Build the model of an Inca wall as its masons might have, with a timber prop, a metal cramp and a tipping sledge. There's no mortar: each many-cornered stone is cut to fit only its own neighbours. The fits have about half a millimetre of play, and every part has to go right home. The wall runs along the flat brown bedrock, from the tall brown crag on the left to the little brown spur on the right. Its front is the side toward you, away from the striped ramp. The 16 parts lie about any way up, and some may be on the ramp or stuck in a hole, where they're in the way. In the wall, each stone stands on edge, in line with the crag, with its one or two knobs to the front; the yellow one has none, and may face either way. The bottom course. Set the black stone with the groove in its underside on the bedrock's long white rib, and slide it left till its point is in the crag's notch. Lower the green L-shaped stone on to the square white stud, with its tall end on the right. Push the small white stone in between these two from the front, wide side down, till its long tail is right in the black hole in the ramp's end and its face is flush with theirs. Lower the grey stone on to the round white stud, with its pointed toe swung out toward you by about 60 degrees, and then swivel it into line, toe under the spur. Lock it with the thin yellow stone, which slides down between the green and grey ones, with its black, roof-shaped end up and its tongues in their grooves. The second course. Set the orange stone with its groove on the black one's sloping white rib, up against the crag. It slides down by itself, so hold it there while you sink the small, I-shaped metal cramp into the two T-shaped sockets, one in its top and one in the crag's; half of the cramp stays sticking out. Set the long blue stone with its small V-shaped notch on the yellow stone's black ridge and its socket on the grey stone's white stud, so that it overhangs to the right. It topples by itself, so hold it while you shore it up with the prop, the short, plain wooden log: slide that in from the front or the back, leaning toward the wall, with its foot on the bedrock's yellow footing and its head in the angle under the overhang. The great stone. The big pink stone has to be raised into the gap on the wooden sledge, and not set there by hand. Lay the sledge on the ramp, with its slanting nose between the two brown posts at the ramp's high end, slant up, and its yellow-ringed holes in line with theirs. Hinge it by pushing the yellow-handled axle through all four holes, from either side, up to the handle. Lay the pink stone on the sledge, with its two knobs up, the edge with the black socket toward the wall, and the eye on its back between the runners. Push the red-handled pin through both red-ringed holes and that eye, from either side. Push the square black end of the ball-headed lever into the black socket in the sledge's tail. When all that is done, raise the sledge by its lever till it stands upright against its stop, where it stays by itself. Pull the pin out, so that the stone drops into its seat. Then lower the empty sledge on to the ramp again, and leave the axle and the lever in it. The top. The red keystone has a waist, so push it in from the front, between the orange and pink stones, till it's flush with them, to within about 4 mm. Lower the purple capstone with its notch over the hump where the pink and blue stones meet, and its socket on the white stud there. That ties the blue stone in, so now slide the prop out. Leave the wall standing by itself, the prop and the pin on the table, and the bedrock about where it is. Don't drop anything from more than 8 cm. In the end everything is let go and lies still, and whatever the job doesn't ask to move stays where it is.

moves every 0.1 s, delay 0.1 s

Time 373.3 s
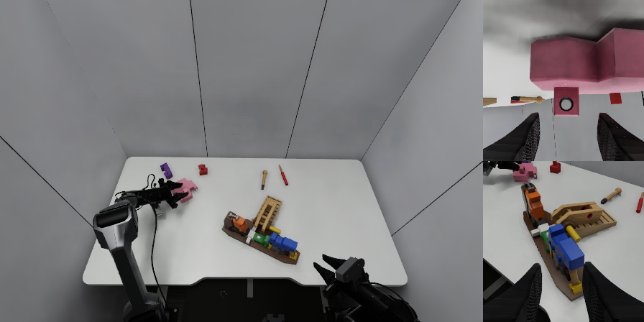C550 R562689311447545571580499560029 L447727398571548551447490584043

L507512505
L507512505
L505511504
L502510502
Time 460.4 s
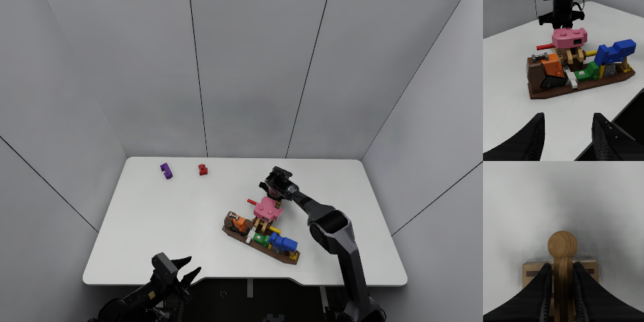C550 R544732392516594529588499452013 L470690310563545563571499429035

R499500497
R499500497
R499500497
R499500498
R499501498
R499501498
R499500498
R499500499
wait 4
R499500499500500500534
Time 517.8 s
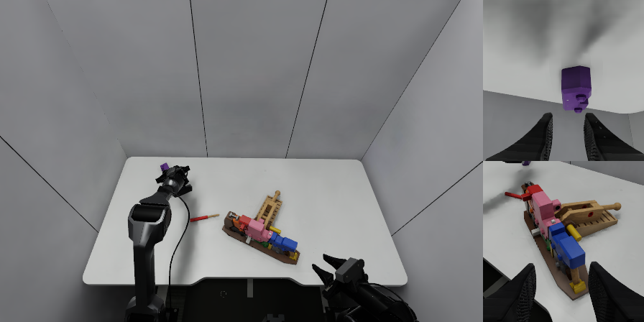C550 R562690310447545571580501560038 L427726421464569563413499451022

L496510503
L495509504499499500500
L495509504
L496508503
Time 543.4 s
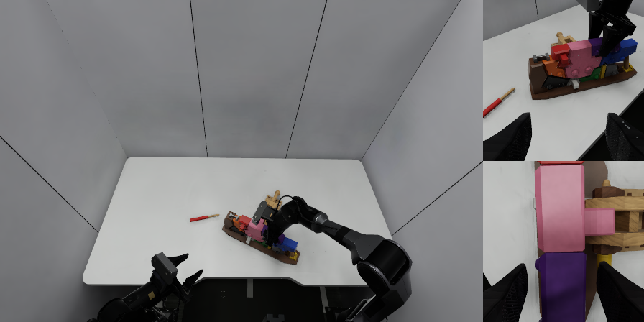C550 R530715344478597511545500589052 L469690310563545563571501429056

R500494500
R500495500
R503482498
R506471497
R509455499501501500500
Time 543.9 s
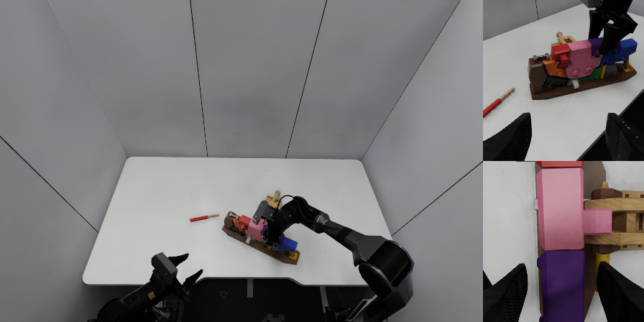C550 R530713344477597512545500589052 L469690310563545563571501429056

R512446501501502499500
R520463514505506497500
R528485525508509495500
R530500531510510494500
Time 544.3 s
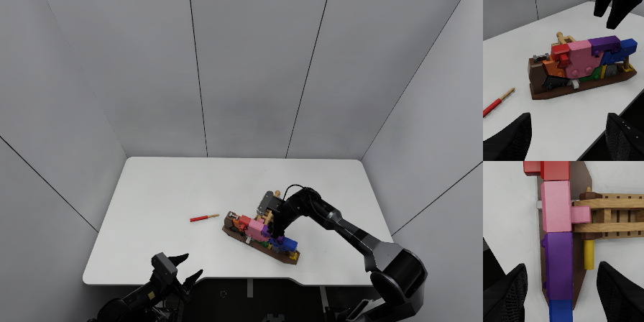C550 R533699345478596515548497588052 L469690310563545563571501429056

R531506533511510495500
R532508534512510495500
R533510534513510495500
R535509533514509495500
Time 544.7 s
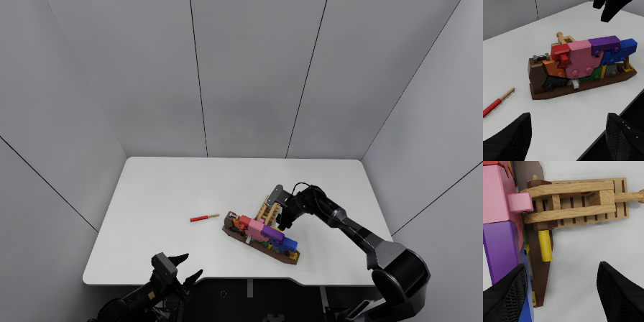C550 R543701355486595527556485581052 L469690310563545563571501429056

R536509533514508496500
R536508532514507496500
R525505523511505497500
R525504521511504497500
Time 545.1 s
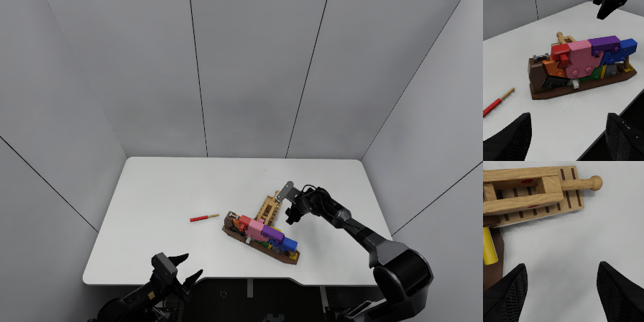C550 R555704364494591541562471573052 L469690310563545563571501429056

R529505523513503497500
R536507526515504497500
R526504519511503498500
R526506517512500498500
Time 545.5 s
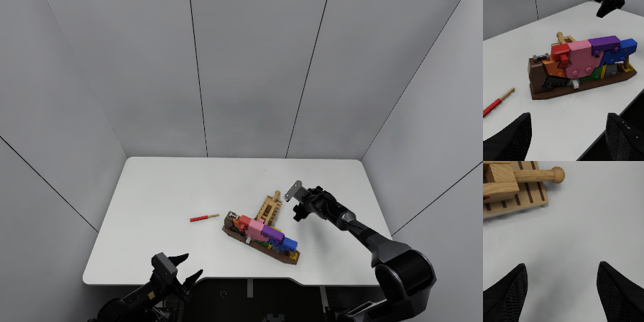C550 R564707370500585552564460566052 L469690310563545563571501429056

R530508517513498499500
R531509516513498499500
R529514507511495500500
R528520499510493501500
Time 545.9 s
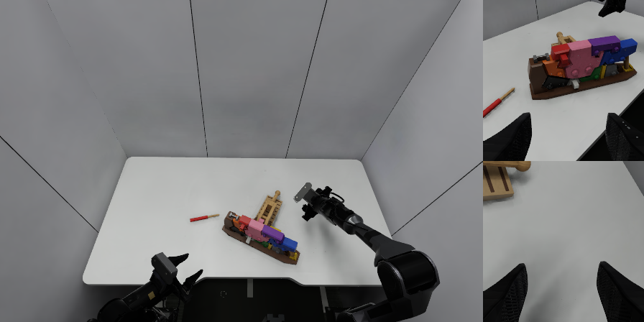C550 R574710375501578562562451561052 L469690310563545563571501429056

R519516497507494502500
R508512494505493504500
R501510491503492505500
R495511487503490508500
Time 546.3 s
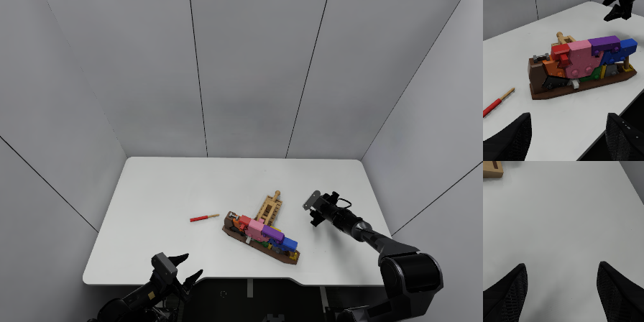C550 R581716373495574567559448562052 L469690310563545563571501429056

R490510484503489510500
R486512476501487512500
R485514469498486513500
R487513471497489511500
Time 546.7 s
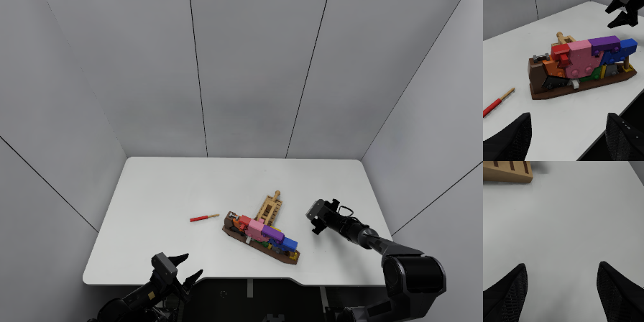C550 R578720367479571567558454567052 L469690310563545563571501429056

R485512468495490512500
R484511465494490513500
R485509467494491512500
R483507465493491513500
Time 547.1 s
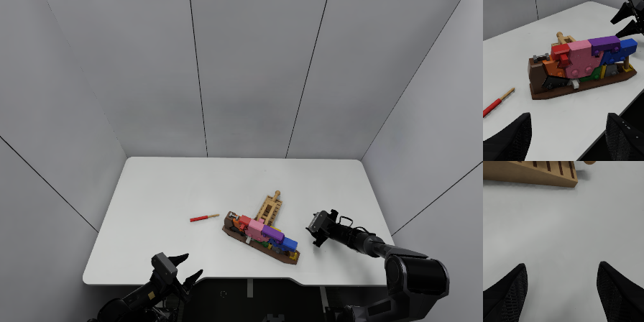C550 R574724357462571560555465576052 L469690310563545563571501429056

R482506462492491514500
R483505466493493513500
R482503464492493513500
R483501466492494512500
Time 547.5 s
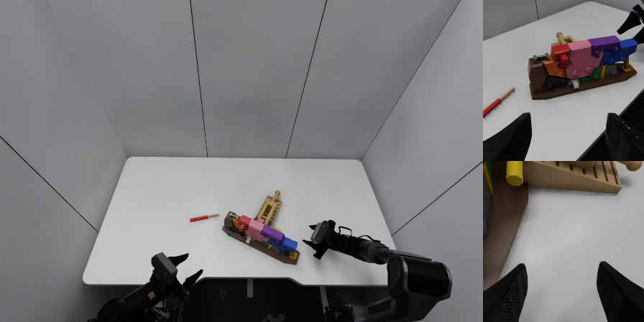C550 R568727346448569551552478583052 L469690310563545563571501429056

R484500467492494512500
R488500476494495509500
R490499479495496508500
R491498481495497507500
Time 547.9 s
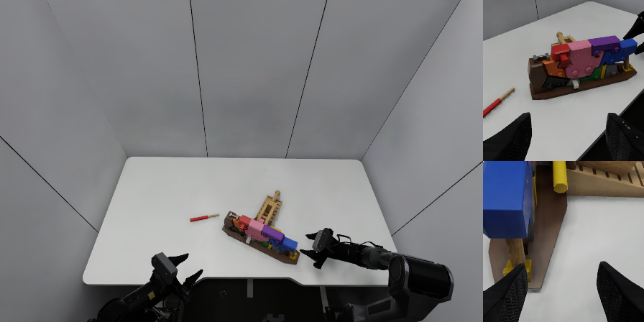C550 R564727338438566543549489587052 L469690310563545563571501429056

R492499481495497507500
R492498483496497506500
R493498486496498505500
R494499487496498505500
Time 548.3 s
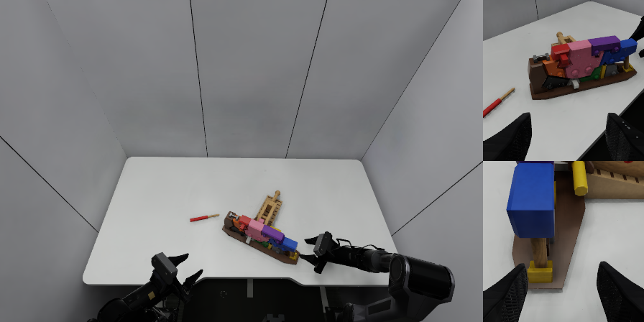C550 R562726333433564539547495588052 L469690310563545563571501429056

R494499488497498505500
R494499487497498505500
R494499488497498504500
R495500490497498503500
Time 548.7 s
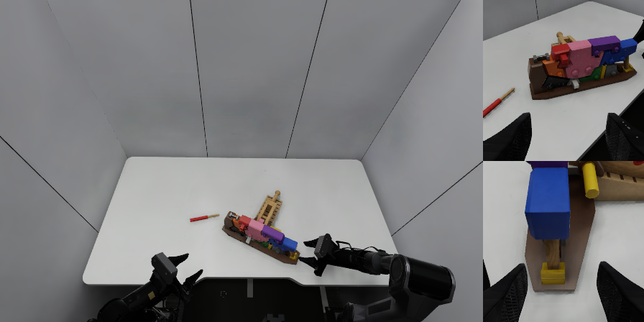C550 R561726331431562537546499589052 L469690310563545563571501429056

R497500493498499502500
R498500495
R498500495
R498499496
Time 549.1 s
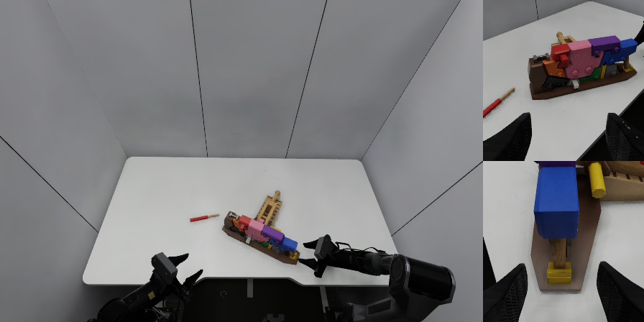C550 R560726329430562535545500589052 L469690310563545563571501429056

R498499496
R498499497
R499500498
hold
hold
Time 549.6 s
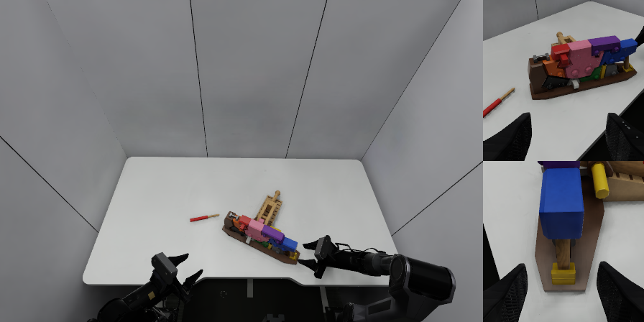C550 R560726329429561535545501589052 L469690310563545563571501429056

hold
hold
R493505503501499501486
R488509505501499502486
R486511507502499502493
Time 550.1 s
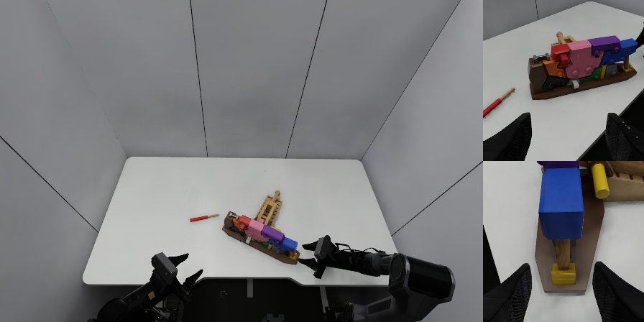C550 R559726329429561535545502589042 L469690310563545563571501429056

R490510507
R491508506
R492507505
R492507505
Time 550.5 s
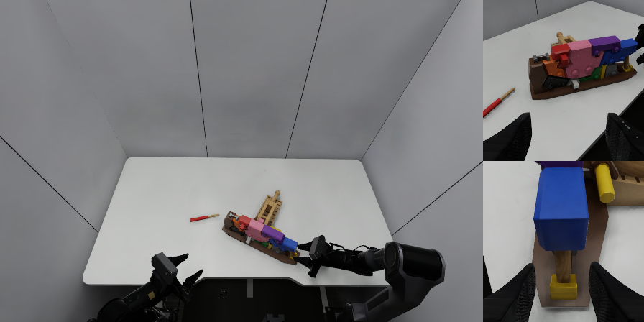C550 R555729331427559535544501590039 L469690310563545563571501429056

R493507505
R493507505
R493506506
R495505506
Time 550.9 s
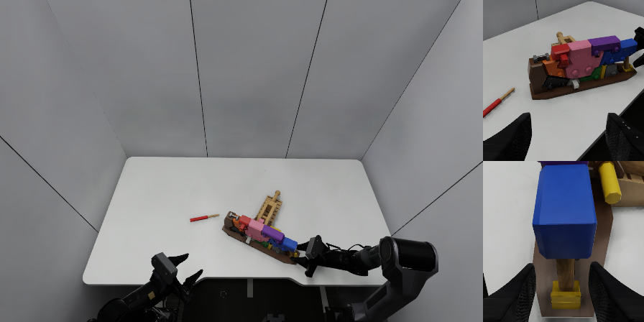C550 R553731331427559535544502590039 L469690310563545563571501429056

R497503505
R498502505
R499501505
R499500504
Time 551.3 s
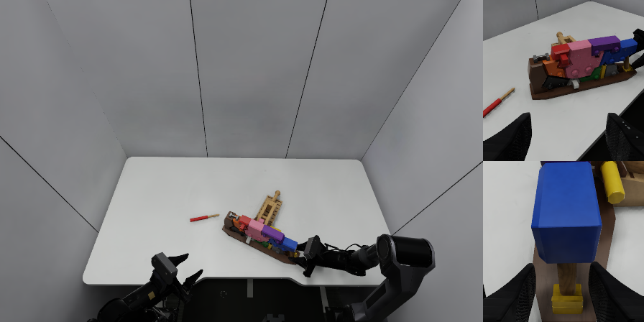C550 R552732331427559535545502589039 L469690310563545563571501429056

R499500504
R499500504
R500501503
hold
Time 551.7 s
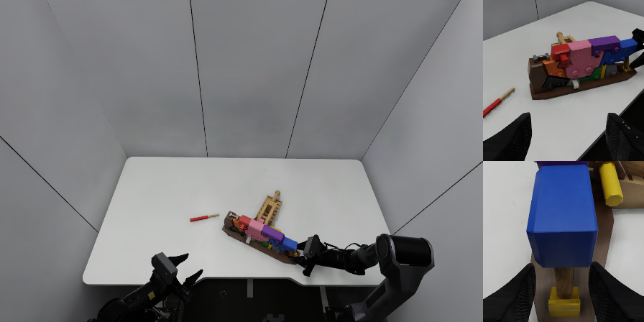C550 R552732332427559535544502590039 L469690310563545563571501429056

hold
hold
hold
R500500500500501500461
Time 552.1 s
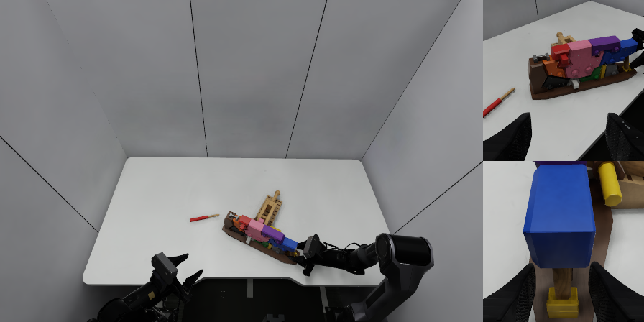C550 R552732333427559535544501590039 L469690310563545563571501429056

R500500500500501500461
R500500499500500500477
R500500498499500500488
R500500498499500500488
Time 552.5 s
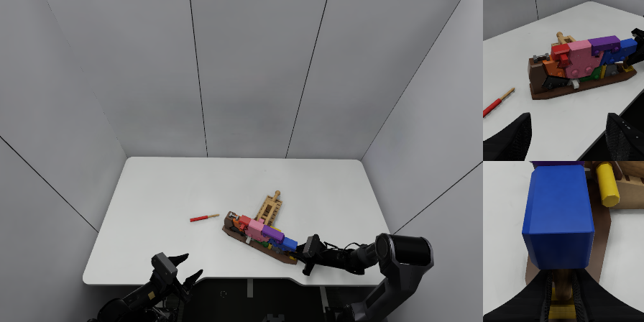C550 R552732333428559536545501589013 L469690310563545563571501429056

R500500498499500500488
R501501499
R502502499
R503502502
R504502506
R506502509
R507502512
R508502513
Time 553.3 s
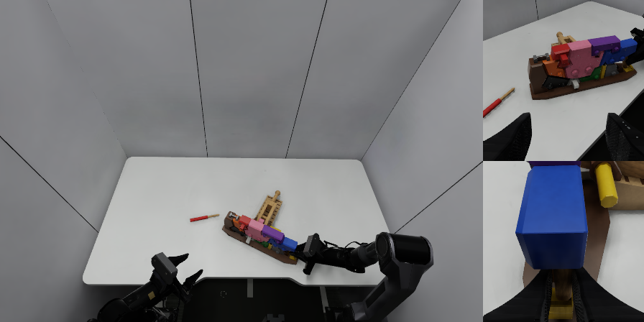C550 R553732334427559535543501590013 L469690310563545563571501429056

R508502513
R508502512
R507502511
R506502508
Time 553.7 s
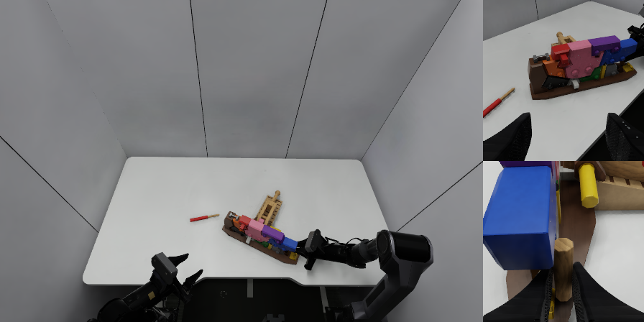C550 R554732338427559535544501590013 L469690310563545563571501429056

R506502508
R506502509
R506502508
R505502506
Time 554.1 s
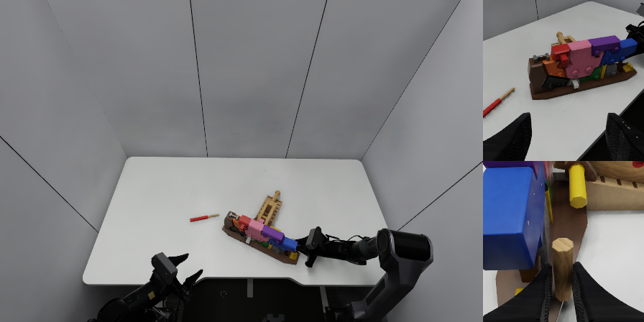C550 R555732340427559535544501590013 L469690310563545563571501429056

R504502504
R503502502
R503502502
R503502502
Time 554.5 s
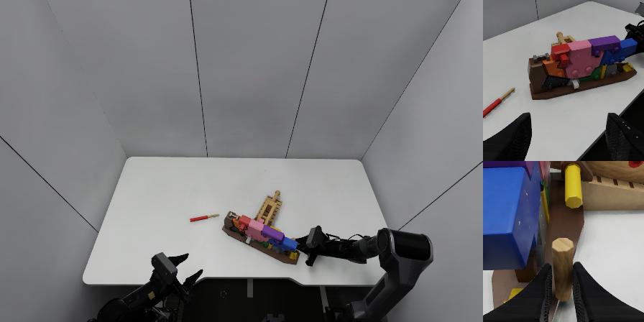C550 R556732340427559535544501590013 L469690310563545563571501429056

R503502502
R502502502
R502501501
hold
hold
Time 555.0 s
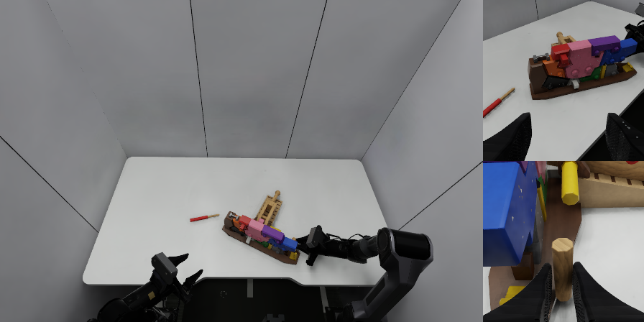C550 R557733341427559535544501590013 L469690310563545563571501429056

hold
hold
R505497505505501494490
R511494509510502488490
R517492513514503483490
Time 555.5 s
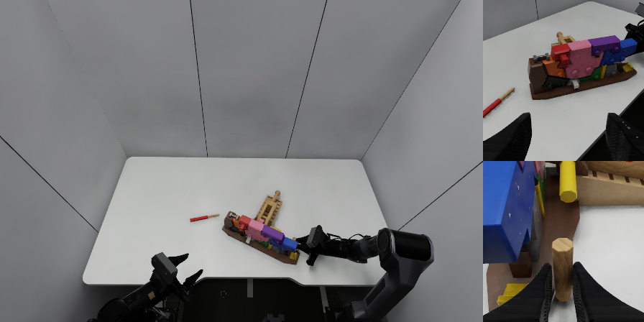C550 R558733342430561537545498589013 L469690310563545563571501429056

R519492513514504481490
R522494513512504480490
R524496514511505480490
R526497515510505479490
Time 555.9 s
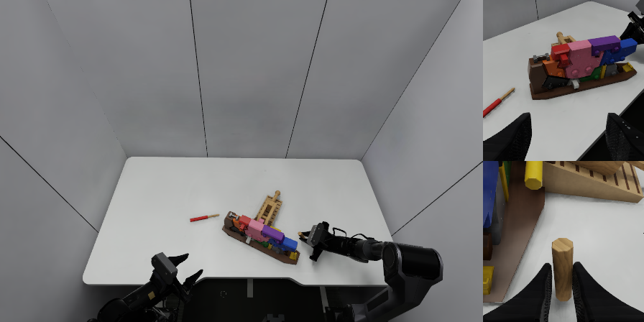C550 R565730347446568549546476585013 L469690310563545563571501429056

R528497517509505478490
R530498517506506477490
R532497518505506477490
R533498517502506477490
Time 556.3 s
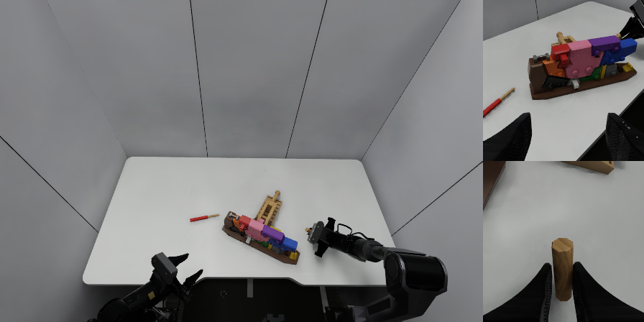C550 R574730351464575556543460581013 L469690310563545563571501429056

R533499515500506477490
R528499511498505481490
R523500507497504484490
R520502501494504486490
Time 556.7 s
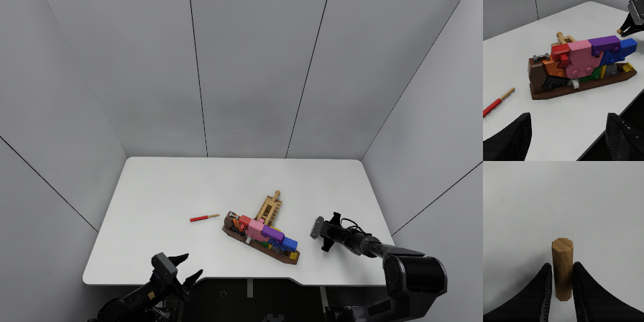C550 R585730356488581557537450578013 L469690310563545563571501429056

R521504498493505486490
R518505499491504486490
R514504502491503486490
R512504499488502486490
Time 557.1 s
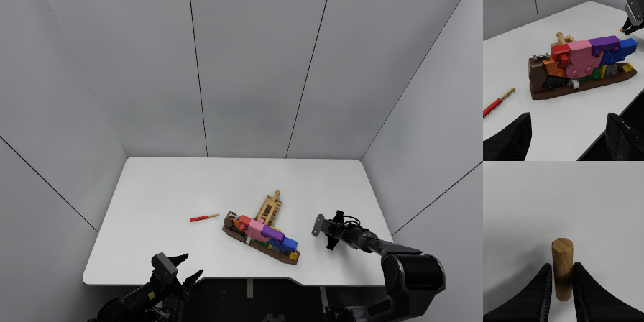C550 R592731356504586551533451580013 L469690310563545563571501429056

R512505493485502486490
R510506486481501486490
R507506482479501487490
R502504478477500490490
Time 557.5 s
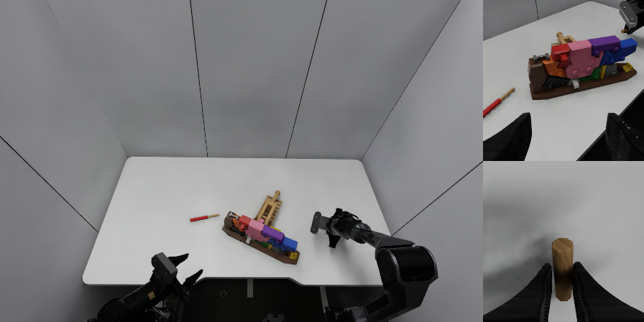C550 R597732355520591535528460588013 L469690310563545563571501429056

R498503475477499492490
R493502472476498494490
R490500472476497495490
R492499479483498497490
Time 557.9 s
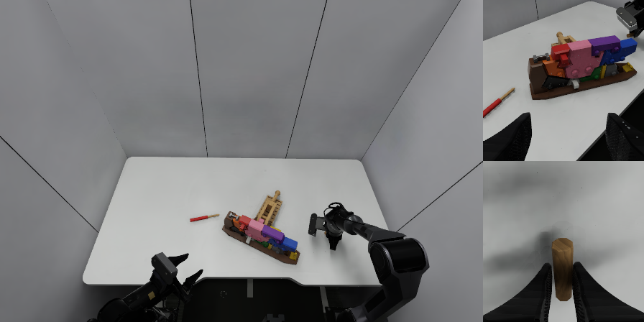C550 R596733348529595512525481595013 L469690310563545563571501429056

R492504483487498499490
R493508487490498500490
R492510489491498500490
R493509490492498500490
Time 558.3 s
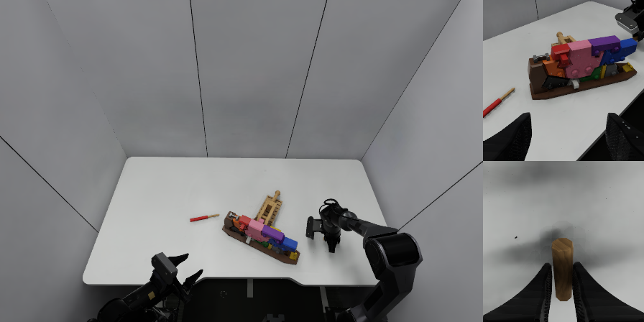C550 R594735344530595498523494597013 L469690310563545563571501429056

R495505493495499500490
R496505495497499500490
R497506497
R497508497
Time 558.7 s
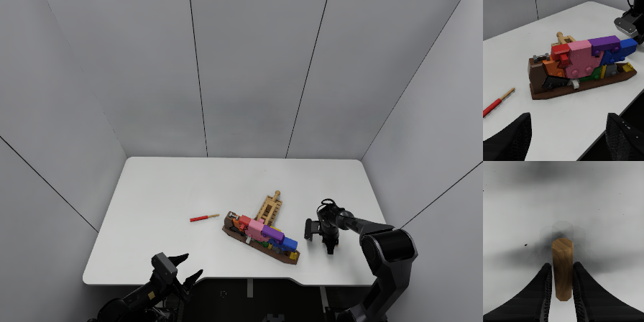C550 R594737342530595494523499597013 L469690310563545563571501429056

R497509498
R497507499
R498505498
R498503497
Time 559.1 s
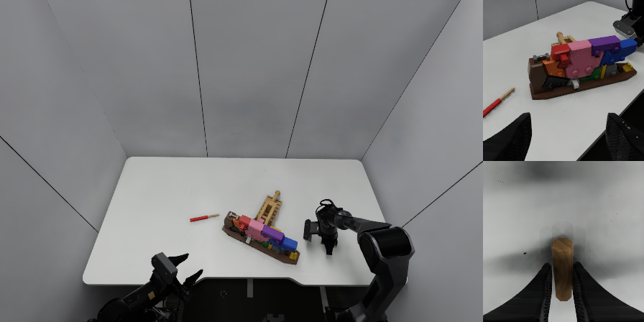C550 R593739342530595494523499597013 L469690310563545563571501429056

R499502497
R499502496
R499502496
R499502497
R499501498
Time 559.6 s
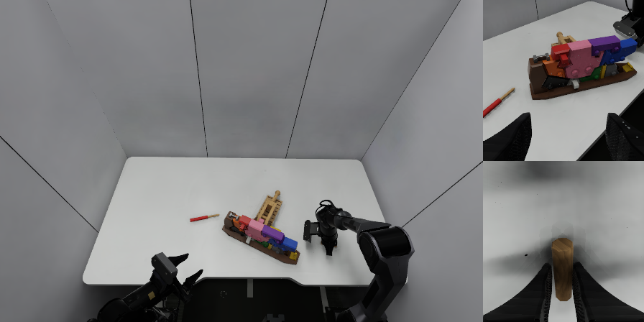C550 R593740342530595494522500598013 L469690310563545563571501429056

hold
hold
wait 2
R500500500500500500523
R500500501500500500523
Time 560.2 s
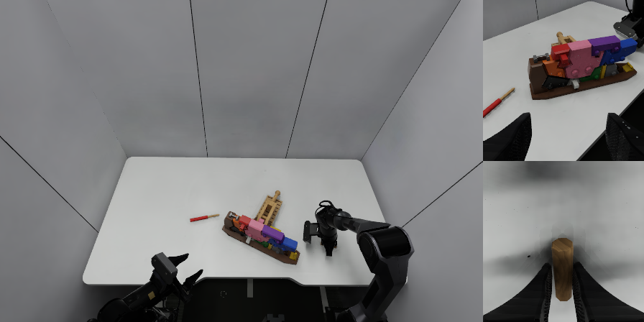C550 R593740342530595493522500598016 L469690310563545563571501429056

R500500500500500500517
hold
hold
hold
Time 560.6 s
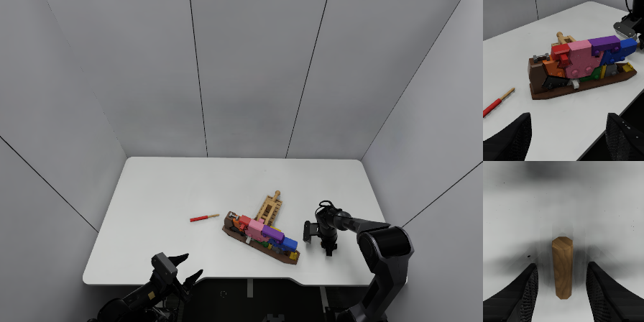C550 R593740342530595493522500598035 L469690310563545563571501429056

hold
R496487501
R491474502
R485462499506503504500
R480456497512507508500
R478459493515509511500
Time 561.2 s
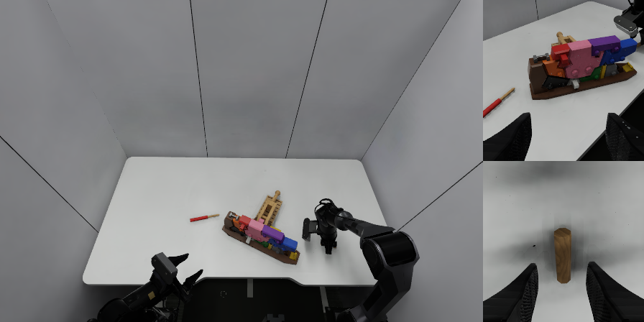C550 R590732342529596497523496597035 L469690310563545563571501429056

R479464488515510512500
R480468486515511514500
R480470486515511515500
R480471487516510516500
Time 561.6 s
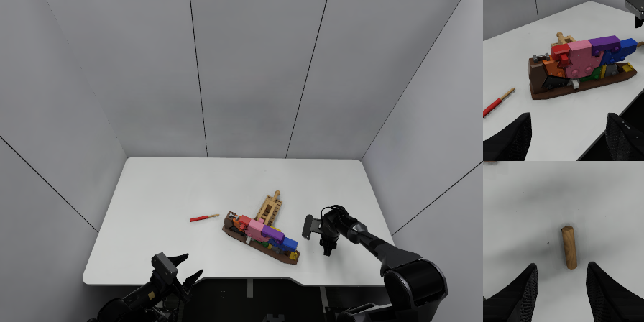C550 R585722339519598510532484594035 L469690310563545563571501429056

R479471487516510516500
R480472486515509517500
R481472486515509518500
R482474485514509519500
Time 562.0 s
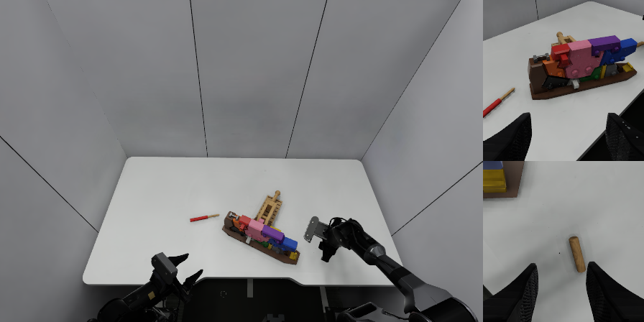C550 R578712333504596528546474585035 L469690310563545563571501429056

R482475485514509520500
R483476484514508520500
R484476484513507520500
R485477484513507521500
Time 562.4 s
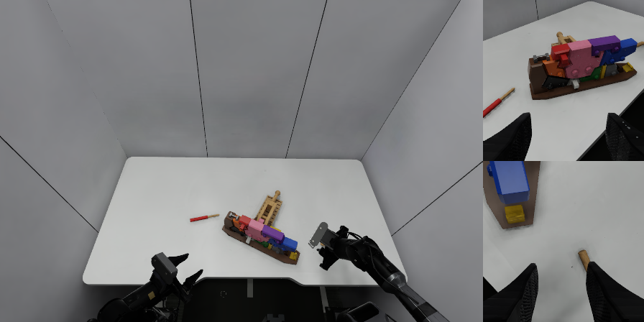C550 R573704328488590543559471576035 L469690310563545563571501429056

R485478483512507522500
R486479483512506522500
R486479483511505522500
R487480483511505523500
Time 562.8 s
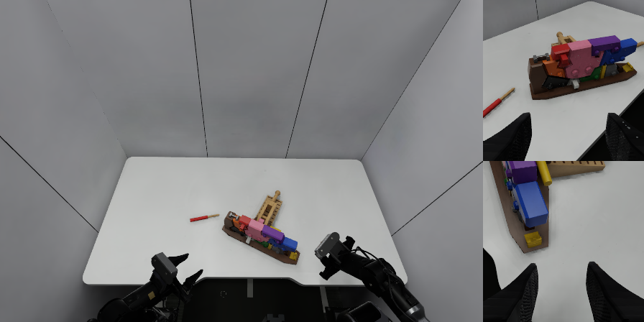C550 R569699321473578556569475568035 L469690310563545563571501429056

R488480484510504524500
R490483485509504522500
R491484488508502519500
R493486491507502516500
